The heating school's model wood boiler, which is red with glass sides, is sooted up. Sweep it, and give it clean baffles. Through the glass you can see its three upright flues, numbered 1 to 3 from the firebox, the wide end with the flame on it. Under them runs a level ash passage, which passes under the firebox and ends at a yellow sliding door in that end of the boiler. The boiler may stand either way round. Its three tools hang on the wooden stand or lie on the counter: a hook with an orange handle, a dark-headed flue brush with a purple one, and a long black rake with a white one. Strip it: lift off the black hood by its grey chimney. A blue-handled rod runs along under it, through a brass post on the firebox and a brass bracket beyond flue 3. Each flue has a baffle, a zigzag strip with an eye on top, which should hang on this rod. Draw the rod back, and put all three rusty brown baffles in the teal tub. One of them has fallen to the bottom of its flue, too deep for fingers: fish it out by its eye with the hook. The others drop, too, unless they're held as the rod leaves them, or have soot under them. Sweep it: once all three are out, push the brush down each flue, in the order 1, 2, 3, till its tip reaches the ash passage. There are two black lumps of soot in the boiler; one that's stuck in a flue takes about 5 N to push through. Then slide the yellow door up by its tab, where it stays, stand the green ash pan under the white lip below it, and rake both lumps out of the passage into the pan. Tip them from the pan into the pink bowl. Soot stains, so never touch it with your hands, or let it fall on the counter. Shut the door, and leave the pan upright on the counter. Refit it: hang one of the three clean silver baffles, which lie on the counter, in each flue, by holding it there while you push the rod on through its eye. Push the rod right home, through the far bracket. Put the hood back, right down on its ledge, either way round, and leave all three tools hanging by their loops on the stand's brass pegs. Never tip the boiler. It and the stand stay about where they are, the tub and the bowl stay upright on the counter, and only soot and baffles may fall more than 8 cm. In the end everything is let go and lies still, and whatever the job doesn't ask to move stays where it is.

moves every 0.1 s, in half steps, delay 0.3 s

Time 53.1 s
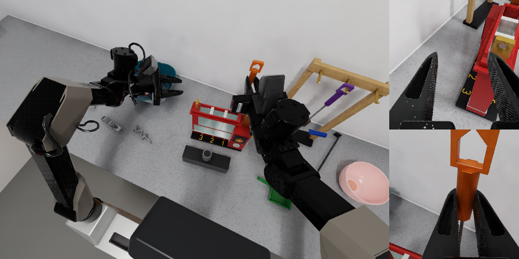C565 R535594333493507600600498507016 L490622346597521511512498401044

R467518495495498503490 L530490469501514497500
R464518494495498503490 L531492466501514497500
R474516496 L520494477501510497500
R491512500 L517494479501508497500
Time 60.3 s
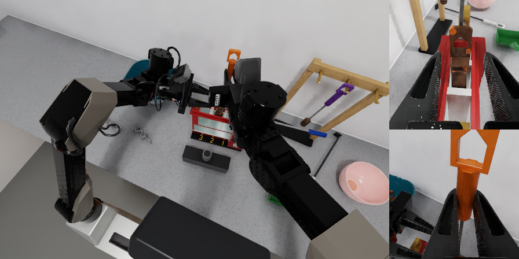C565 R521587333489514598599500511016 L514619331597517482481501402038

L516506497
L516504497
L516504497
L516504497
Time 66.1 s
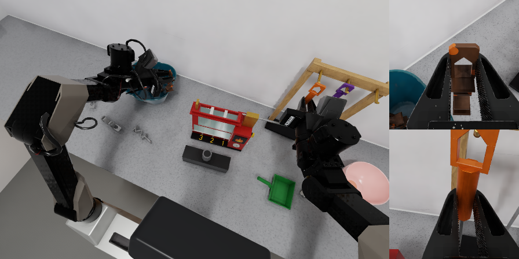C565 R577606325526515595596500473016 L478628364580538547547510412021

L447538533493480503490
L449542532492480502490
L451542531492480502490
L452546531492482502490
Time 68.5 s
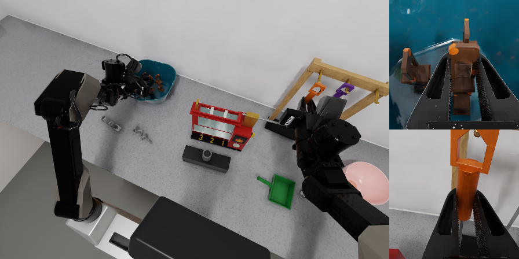C565 R577606325526515595596500473016 L453657384558547567575501434021

L494504501
L497502499
hold
hold
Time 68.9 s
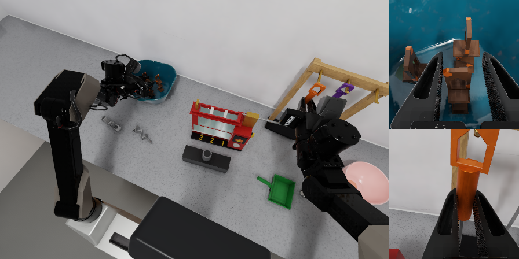C565 R577606325526515595596500473016 L452658384557547567576501435035

hold
hold
hold
hold
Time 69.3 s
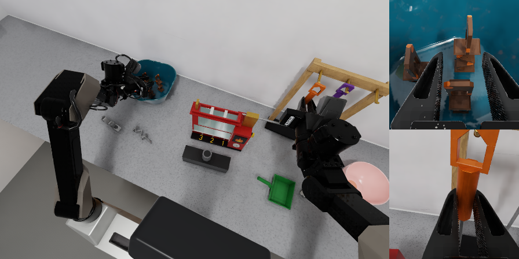C565 R577606325526515595596500473016 L452658384557547567576501435035

hold
R505500511502488499490
R512500521502476499490
R527502530502486499490
R528502531
R516506526
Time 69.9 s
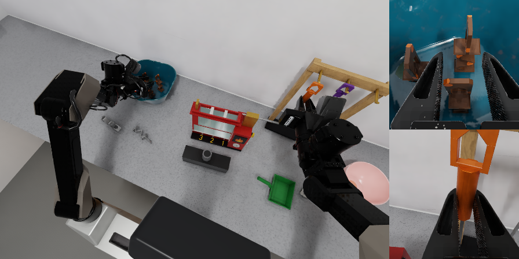C565 R576605326518514597598501481016 L452658384557547567576501435035

R510504522
R512504521
R513502518
R512504517
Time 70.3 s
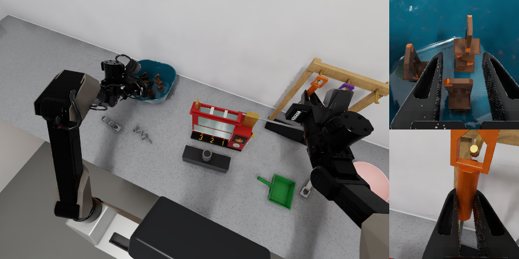C565 R580606331515513598599501485016 L452658384557547567576501435035

R508504512
R505508506
R502514504
R501516502
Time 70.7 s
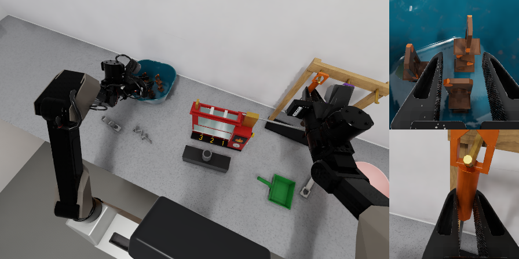C565 R582606334515513598599501485016 L452658384557547567576501435035

R503514501
R503506501
R503502501499500498516
R501504502499500498516
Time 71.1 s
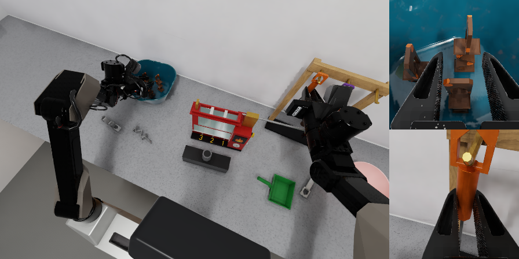C565 R582607335515513598599501485016 L452658384557547567576501435035

R503504501499500498513
hold
hold
hold
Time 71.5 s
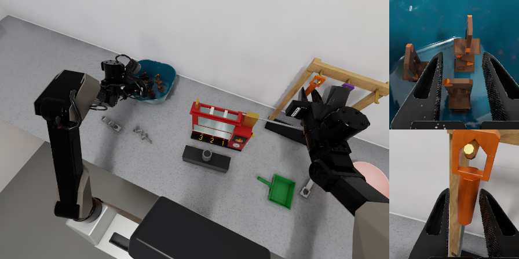C565 R582608335515513598599501485030 L452658384557547567576501435035

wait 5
R495498480
R493496461
R492492449500502500500
R494488448
R508488455499512503500
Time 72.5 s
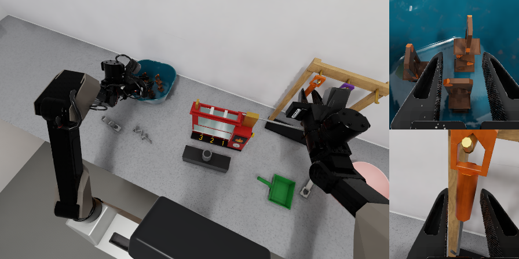C565 R582608333515514598599500485031 L452658384557547567576501435035

R525490462497522503500
R529488471499524503500
R527490477498520501500
R521494484498518501500
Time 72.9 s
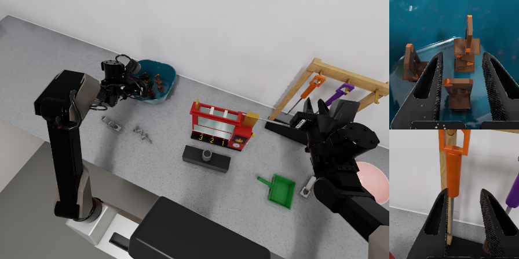C565 R584606324521513597598501478031 L452658384557547567576501435035

R511496491499510503500
R507498492499508503500
R511496491498510501500
R512494492500510500500
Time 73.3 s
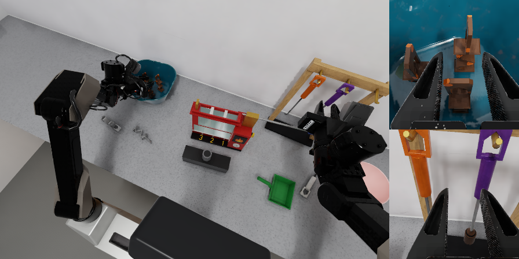C565 R589604319535514593594501465031 L452658384557547567576501435035

R510492493501508502500
R510494493501508502500
R512492492501510502500
R508494494501508502500
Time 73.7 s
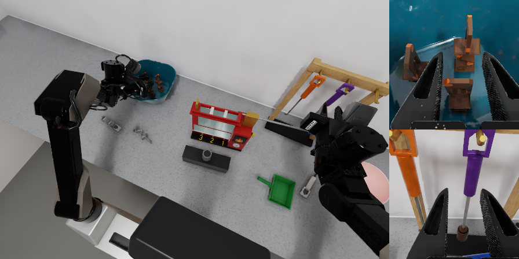C565 R592604318540516590591500459031 L452658384557547567576501435035

R501496497
hold
hold
hold
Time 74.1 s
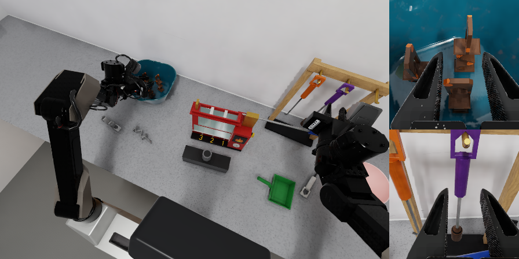C565 R594603317545516588589501454031 L452658384557547567576501435035

hold
hold
hold
hold
hold
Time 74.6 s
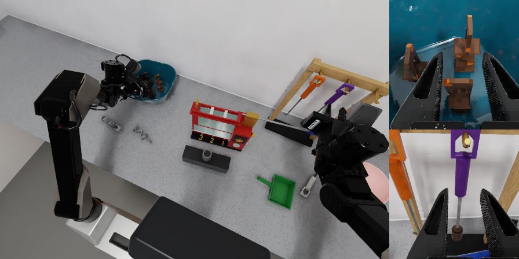C565 R594603317545516588589501454031 L452658384557547567576501435035

R508502514
R516504530
R519508536
R519516531499500498500
R514512526
R509508516
R508506512
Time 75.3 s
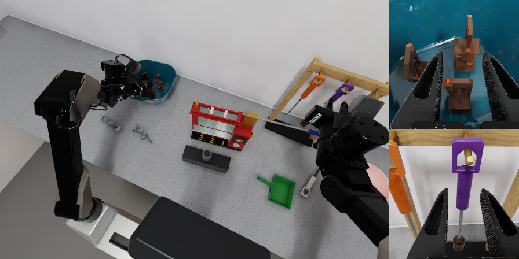C565 R596603321545515588589502454031 L452658384557547567576501435035

R508504514
R509506516
R509508516
R511510515
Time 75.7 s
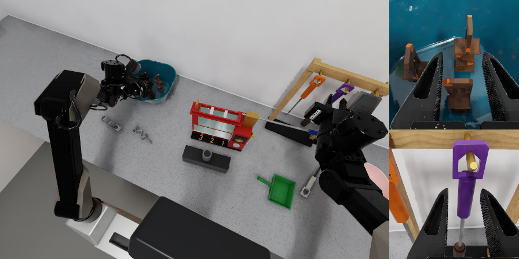C565 R597603324545514588589502454031 L452658384557547567576501435035

R509508511
R507506506497498499469
R503504503499498498469
R503502501499500498483
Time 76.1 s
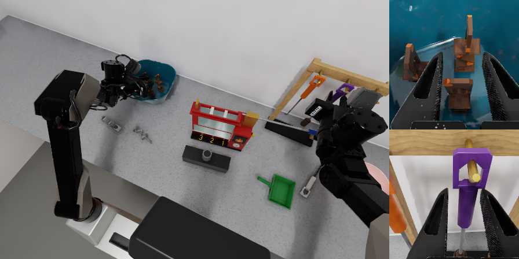C565 R598604327545514588589502454031 L452658384557547567576501435035

R501504502499500498486
R501504502499500498486
R501504502500500500486
hold
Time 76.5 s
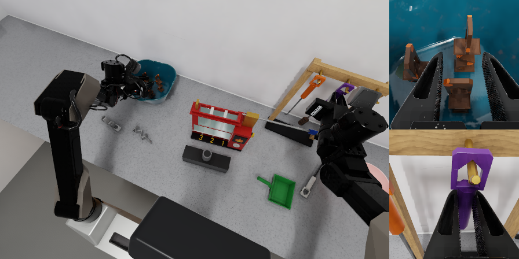C565 R599604327545514588589502455015 L452658384557547567576501435035

hold
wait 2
R500486500
R502470499
R500472500
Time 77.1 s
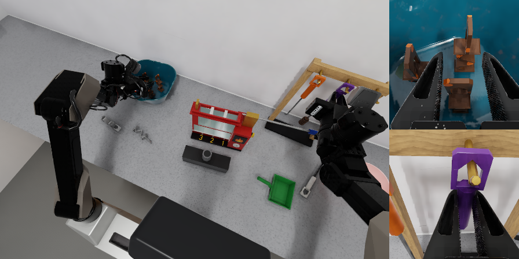C565 R599604327545514588589501455015 L452658384557547567576501435035

R500482500
R499488498
R499490498
R499490498
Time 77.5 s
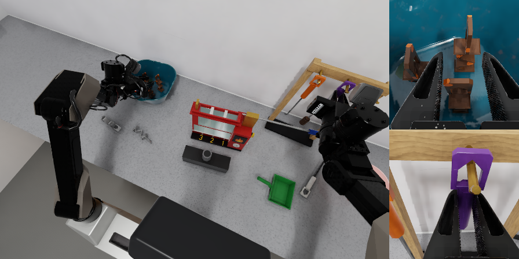C565 R599603328545516588589501455015 L452658384557547567576501435035

R501490497
R501490497
R499492498
R499496498
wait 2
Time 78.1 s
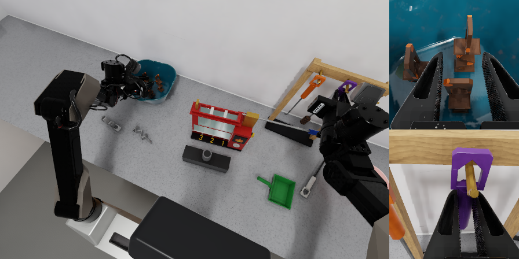C565 R599602328545515588589501455015 L452658384557547567576501435035

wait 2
R492498488 L490474487
R486494475 L478450475
R487492477 L479446479
R481494469 L496444473505504497505
R475502456 L512450459505508496505
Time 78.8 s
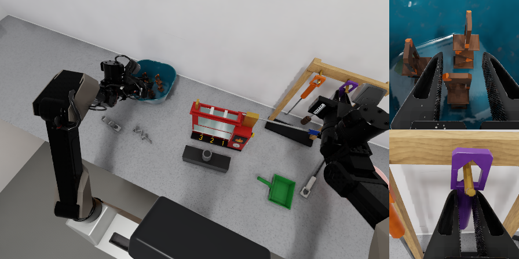C565 R599601326545515588589501454015 L451657382557548566576500435035

R467502451500496500490 L522456452505510496500
R462500456502494499490 L531458453506512495500
R452502482505486497490 L538460454507514492500
R444504508509478496490 L542464452507514492500
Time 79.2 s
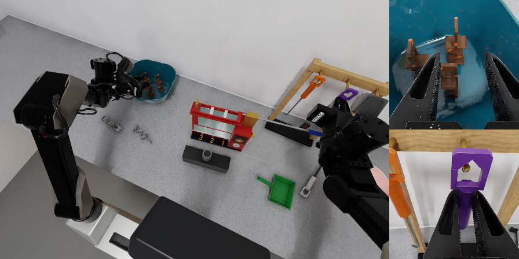C565 R595600319545514588589501455015 L450649376559546566574499433040

R441504520511474495490 L539466451506514493500
R442508522508474494490 L541466450506514493500
R443504524505474496490 L539464451506512493500
R443496524505474497490 L541464450506514493500
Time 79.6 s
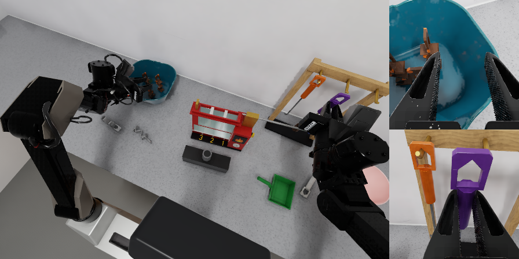C565 R586598317535507593594502465015 L456643368566541563569499428040

R443488524504476500490 L541464450506514493500
R445484523504476500490 L539464451506514493500
R446480521503476501490 L538466449506514493500
R448478522502476499490 L538466449506514493500
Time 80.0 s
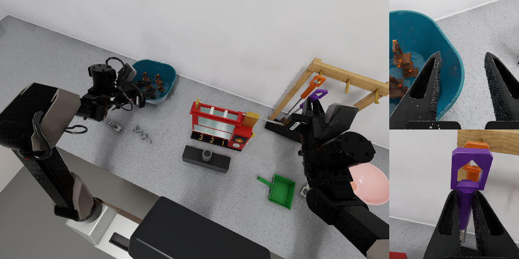C565 R575599321518503598598501482015 L462637359572537559564498423040

R446476522502476499490 L540466449506514493500
R447474520503478501490 L540464449506514493500
R446476521503478501490 L540464449506514493500
R445478519502476499490 L538464449506514493500
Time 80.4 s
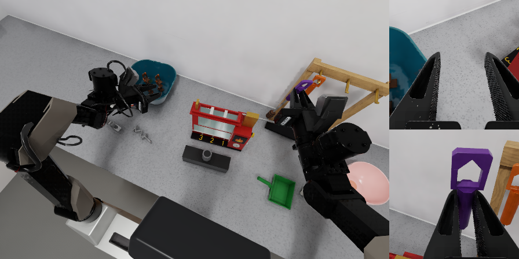C565 R564594325501500600600501499015 L468632350578532554557498418040

R445480519500476500490 L538466448506514493500
R446478516500478500490 L538466448506514493500
R442478513499478498490 L538466448506514493500
R441482510497476495490 L538466448507514492500
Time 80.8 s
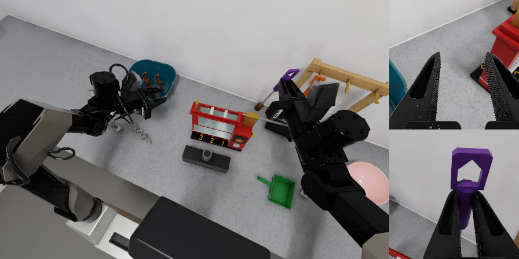C565 R554589329484499599599502516015 L475626342583527548551498414040

R440490503492474493490 L538466448506514493500
R439496502490474492490 L538468448506514493500
R445502495485476491490 L535468451506514493500
R456510491483480492490 L531474457505512496500
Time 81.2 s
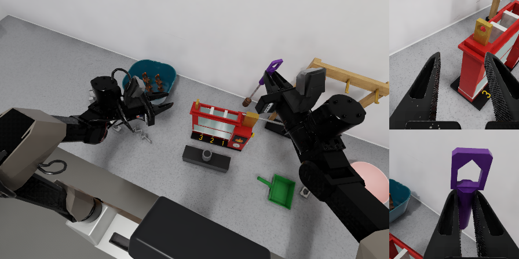C565 R542585331468501595595500532015 L481620333588522542544499410040

R465512492483484492490 L524478465503510497500
R480506496491490495490 L516484477503508497500
R489502501 L513486481503506497500
R496502502 L514488483
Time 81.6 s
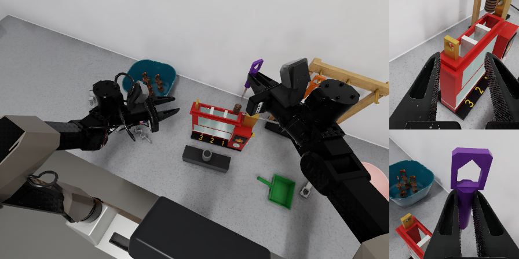C565 R533586329455514588589499546015 L487616325591518536537500407040

R496504502 L513486481501504497500
R498504501 L513488481501506497500
R498504501 L512490483501506497500
R498504501 L513490485
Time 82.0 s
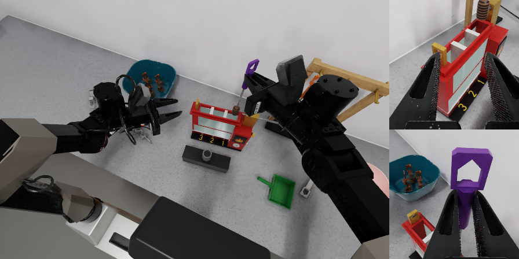C565 R531586329452516587588499548015 L489614322592517534535500406040

L513488485503504497500
L509490487
L506494493
L502498495
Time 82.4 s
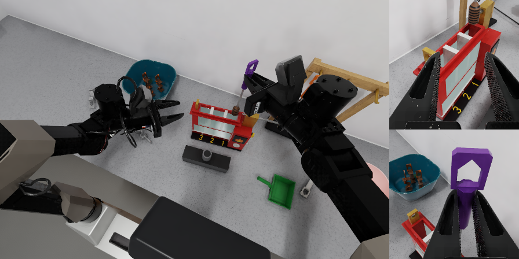C565 R531587329452516586587499549015 L490613320593516532533500405040

L503498497
L503498497
L503498497
hold
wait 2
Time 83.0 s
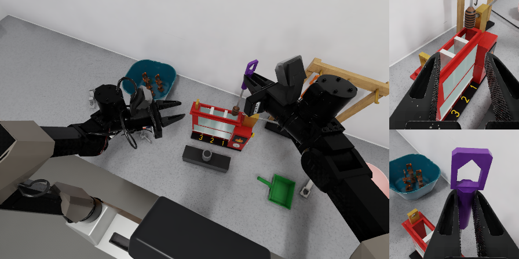C565 R531587329452516586587499549015 L491612319594514531532501405040

hold
R496508502
R495518503
R496532502
R498542501
R500550500
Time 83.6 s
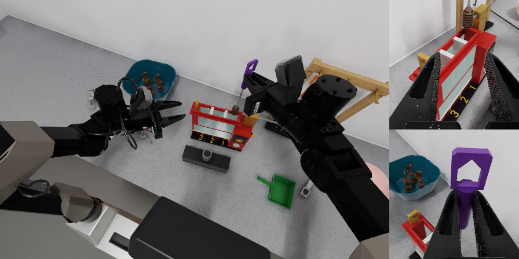C565 R531587329452515586587498549015 L491612318594514531531501405040

R503556501
R504560500
R504560500
R504562500
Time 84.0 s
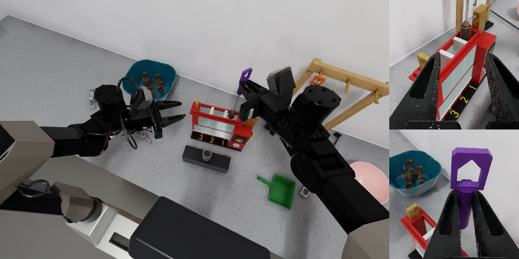C565 R529594329452515586587498549015 L491612318594514531531501405040

R504560500
R504560500
R504560500
R504560500
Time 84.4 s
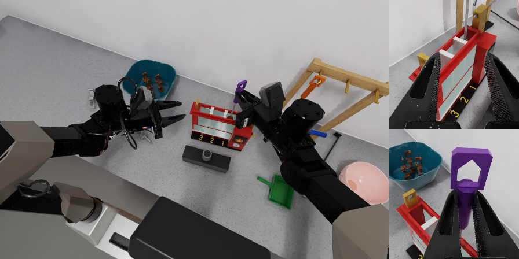C565 R529605329451515586587498549015 L491612318594514531531501405040

R505566502
R505552502
R504520500
R506464499
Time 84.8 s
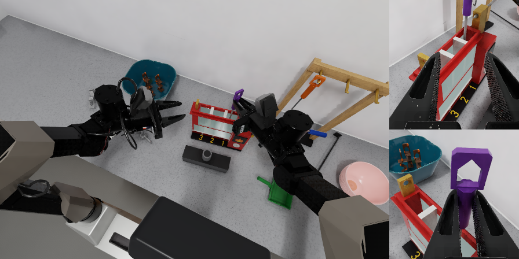C565 R529614329451514586587498549015 L491612318594514531531501405040

R504424500
R504384500
R504370500505502502490
R502374499
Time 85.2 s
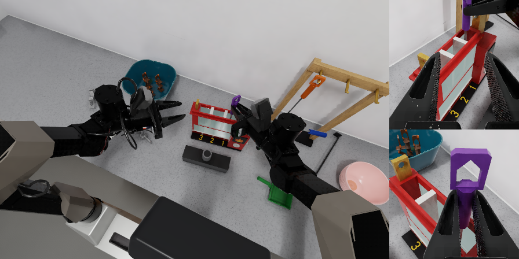C565 R530618329451519585587499550015 L491612318594514531531501405040

R502382499
R495406503
R485424505
R466460511
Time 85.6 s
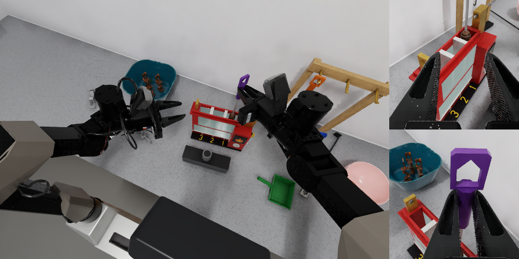C565 R530596329452518586587499549015 L491612318594514531531501405040

R448494517
R446518516
R456526514
R479530507
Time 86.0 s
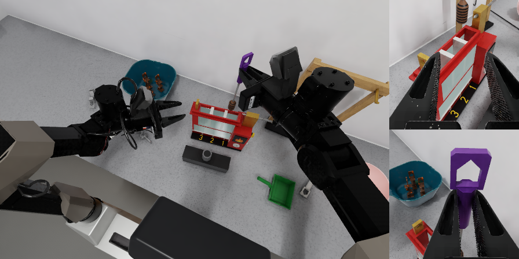C565 R526582330452515587587498548015 L491612318594514531531501405040

R495532503
R504542500
R504550500
R504558500
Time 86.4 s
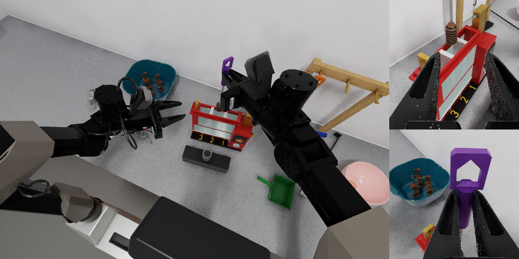C565 R518589333451516586587498550015 L491612318594514531531501405040

R506562499
R506564499
R506564499
R504566500
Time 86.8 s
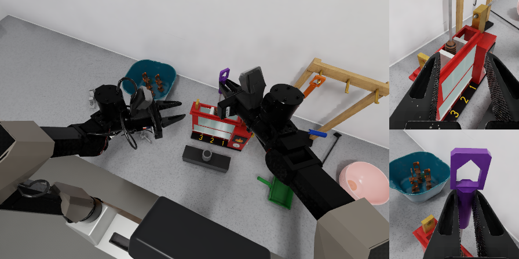C565 R517598333451516586587498549015 L491612318594514531531501405040

R504566500
R504570500
R505570502
R505544502
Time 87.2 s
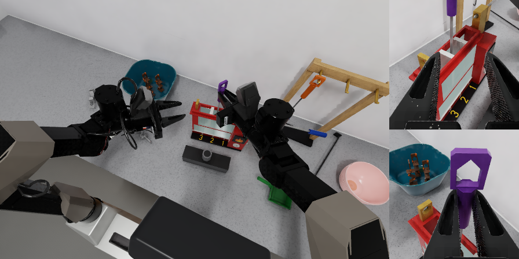C565 R518609332452515586587498549015 L491612318594514531531501405040

R507522501
R508470503
R507426501
R507386501
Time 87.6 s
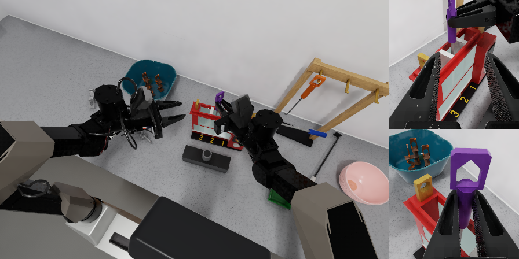C565 R517620332451517586587499550015 L491612318594514531531501405040

R504370500
R502374499
R502382499
R496404502
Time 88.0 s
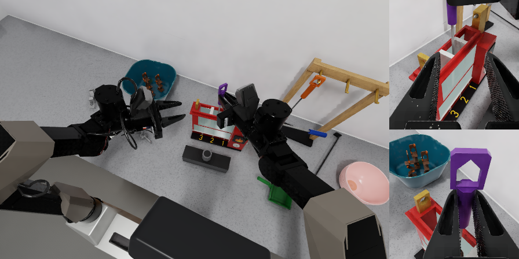C565 R518608333452519586587499549015 L491612318594514531531501405040

R487422506
R466460511503502505490
R449496519501502506490
R452522515
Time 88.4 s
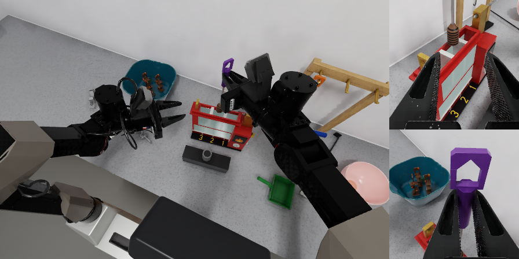C565 R518587332452516586587498549015 L491612318594514531531501405040

R464528512499500503490
R485532507
R496534502
R502544499
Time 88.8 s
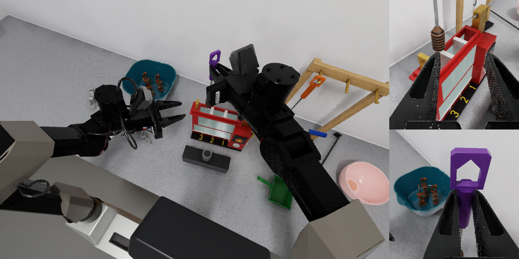C565 R509586335452515586587500549015 L491612318594514531531501405040

R502552499497500499490
R500558500497500497490
R499562503496502495490
R502562504
